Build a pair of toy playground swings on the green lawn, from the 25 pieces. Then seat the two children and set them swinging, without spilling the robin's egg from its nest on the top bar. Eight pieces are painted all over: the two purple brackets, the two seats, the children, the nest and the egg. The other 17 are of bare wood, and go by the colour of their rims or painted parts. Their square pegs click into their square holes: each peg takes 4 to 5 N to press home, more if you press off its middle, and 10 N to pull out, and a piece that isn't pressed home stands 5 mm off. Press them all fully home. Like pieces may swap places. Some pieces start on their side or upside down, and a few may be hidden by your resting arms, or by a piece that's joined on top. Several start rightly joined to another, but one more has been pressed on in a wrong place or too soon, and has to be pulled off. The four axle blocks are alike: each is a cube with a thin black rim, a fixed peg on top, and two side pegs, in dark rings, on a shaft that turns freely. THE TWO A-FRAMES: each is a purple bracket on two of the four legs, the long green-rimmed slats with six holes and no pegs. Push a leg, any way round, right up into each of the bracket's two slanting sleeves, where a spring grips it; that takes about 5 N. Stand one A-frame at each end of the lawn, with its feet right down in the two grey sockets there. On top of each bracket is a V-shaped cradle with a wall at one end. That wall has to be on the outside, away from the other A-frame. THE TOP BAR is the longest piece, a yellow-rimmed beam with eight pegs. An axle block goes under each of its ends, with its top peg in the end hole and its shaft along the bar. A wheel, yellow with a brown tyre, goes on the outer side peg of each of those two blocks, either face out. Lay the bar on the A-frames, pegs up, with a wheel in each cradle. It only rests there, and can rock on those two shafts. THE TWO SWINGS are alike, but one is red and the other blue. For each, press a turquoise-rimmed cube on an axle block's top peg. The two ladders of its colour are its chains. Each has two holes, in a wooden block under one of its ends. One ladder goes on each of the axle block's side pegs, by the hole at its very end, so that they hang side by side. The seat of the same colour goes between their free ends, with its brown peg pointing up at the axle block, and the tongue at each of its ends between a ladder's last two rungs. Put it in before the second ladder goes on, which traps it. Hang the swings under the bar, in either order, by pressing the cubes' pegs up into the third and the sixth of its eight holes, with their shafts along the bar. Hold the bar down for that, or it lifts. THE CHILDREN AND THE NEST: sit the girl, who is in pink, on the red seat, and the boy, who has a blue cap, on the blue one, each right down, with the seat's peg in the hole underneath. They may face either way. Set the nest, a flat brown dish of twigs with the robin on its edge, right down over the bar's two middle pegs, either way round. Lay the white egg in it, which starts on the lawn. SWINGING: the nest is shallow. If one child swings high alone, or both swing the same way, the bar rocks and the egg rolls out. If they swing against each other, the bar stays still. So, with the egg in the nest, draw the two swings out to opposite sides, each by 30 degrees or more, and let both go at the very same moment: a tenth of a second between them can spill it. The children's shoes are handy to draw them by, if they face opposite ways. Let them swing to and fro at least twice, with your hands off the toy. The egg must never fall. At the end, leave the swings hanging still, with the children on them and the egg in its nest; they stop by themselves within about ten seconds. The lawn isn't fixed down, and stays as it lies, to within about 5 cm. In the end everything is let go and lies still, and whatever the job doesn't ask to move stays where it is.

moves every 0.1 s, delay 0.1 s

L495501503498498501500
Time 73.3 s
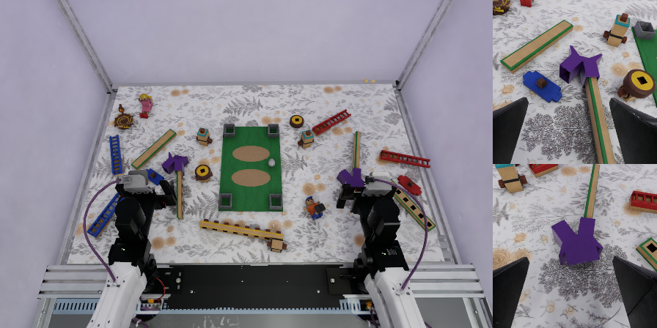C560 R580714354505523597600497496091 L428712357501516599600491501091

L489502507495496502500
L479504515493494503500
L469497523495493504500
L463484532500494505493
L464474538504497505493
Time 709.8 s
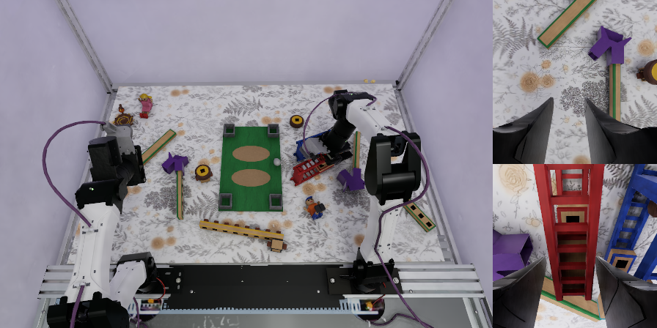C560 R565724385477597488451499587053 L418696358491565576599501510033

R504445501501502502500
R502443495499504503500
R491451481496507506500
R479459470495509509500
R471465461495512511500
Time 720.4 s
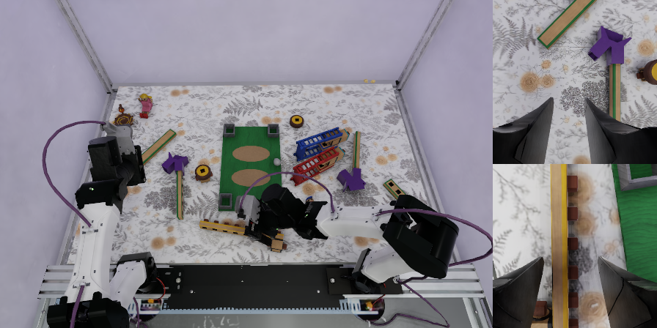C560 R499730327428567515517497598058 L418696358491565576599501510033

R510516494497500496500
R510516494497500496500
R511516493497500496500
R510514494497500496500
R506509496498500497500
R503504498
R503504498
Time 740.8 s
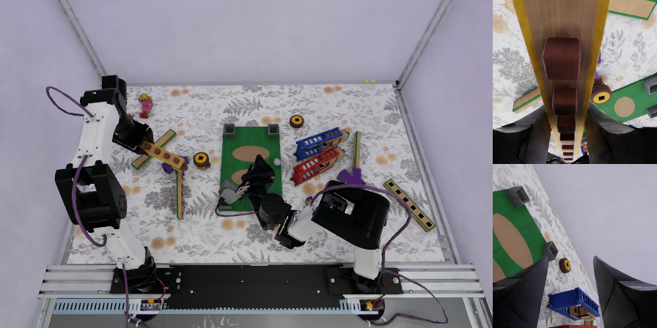C560 R504699368464495593543410511048 L418703377498598518547485587030

R541525493484509507500 L469522482498518503490
R543528495484510506500 L472524480497517502490
R544530495483510505500 L474525478497516501490
R544531494483510504500 L476526477496516500490
R543531494483509503500 L480528476495515498490
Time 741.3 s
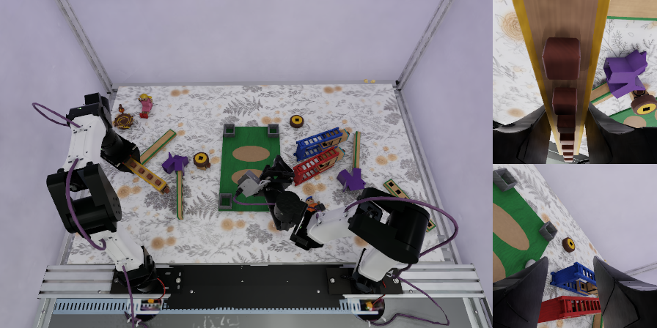C560 R518696367474499597560421515048 L408713366499600509560493580030

R542532493483509503500 L483530475494514497490
R541534493482509502500 L487532474493513496490
R542535493481509502500 L493534473491511494490
R543536493481509502500 L498535473490510493490
R538539493482508500500 L500531478491508493490
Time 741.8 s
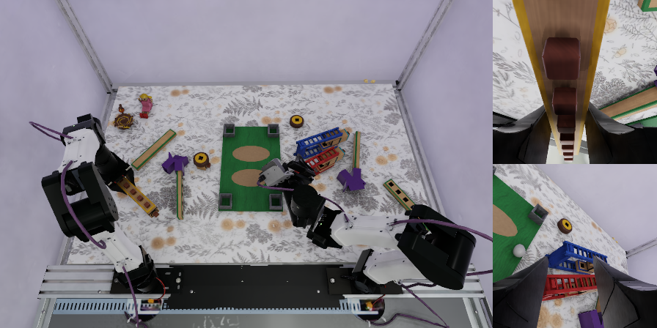C560 R532692366484504599574435515048 L403723354504600498567499574030

R539540492480507500500 L502528483491506494490
R541541491479507501500 L502524488493504494490
R547538490477508504500 L501524494495503496490
R548536489477508506500 L500525497497503496490
R532540490479504502500 L500521499498503497490
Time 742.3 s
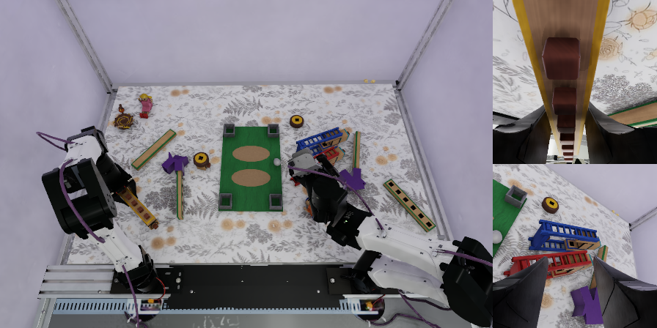C560 R550690365496513599585448510048 L404730349508599490570502572030

R529539491478504503500 L499519501499502497490
R529535492477504506500 L499517501499502498490
R525530493479504506500 L499516500499502498490
R530523492480506509500 L500514499498502497490
R529525490479505511500 L500511499498502497490
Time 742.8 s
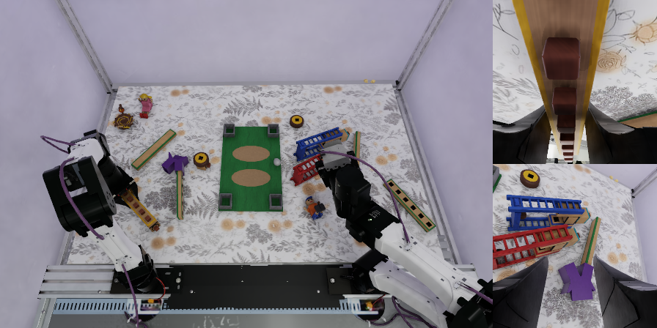C560 R563691364504524597591459506048 L404733349507599491570501571030

R522529491479503508500 L500510499498502497490
R526527490479504510500 L500509499497502497490
R521527490478503512500 L500509499497502497490
R516526492480502511500 L500509498497502497490
R516526492480503512500 L500508499498502497490
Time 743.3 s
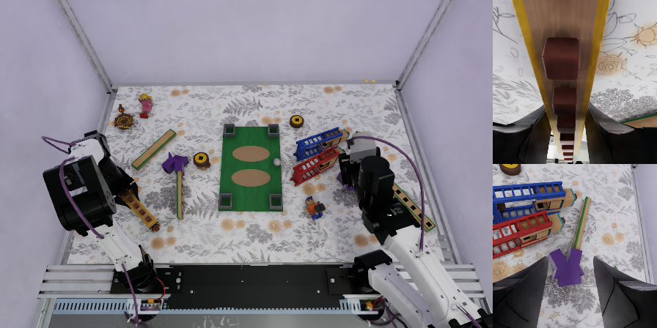C560 R578690362512536593596472499048 L404734349507599491570501571030

R509528492481501512500 L500507499498502497490
R510526492481502513500 L500507499498502497490
R508525493483502511500 L500507499498501497490
R503526494483501511500 L500507499498501497490
R501526494484501511500 L500507499498501497490
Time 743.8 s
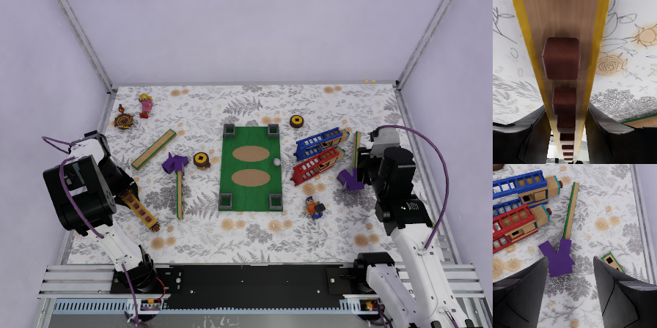C560 R584690361512544589598483495048 L404734349507599491570501571030

R502524494484502511500 L500507499498501497490
R503523495485503511500 L500507499498501497490
R503523495485503511500 L500507499498502498490
R501523495486502510500 L500504500
R500523494486503511500
